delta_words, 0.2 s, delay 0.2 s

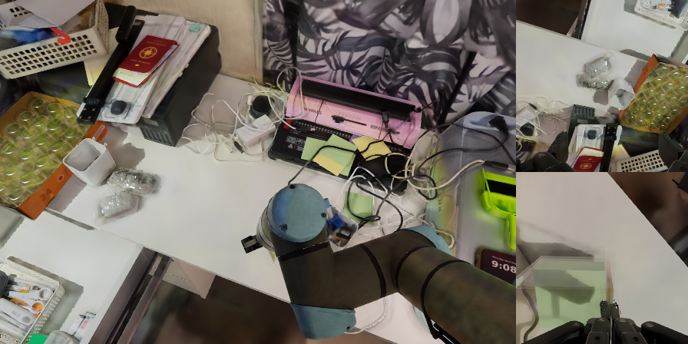R 22 693 249, -11 97 23, -91 0 -42, 3. L -367 324 227, -1 87 49, -100 -2 2, 88. Camera 762, 0 86 52, 100 0 0

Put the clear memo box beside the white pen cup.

R down 6 cw 1 open 40
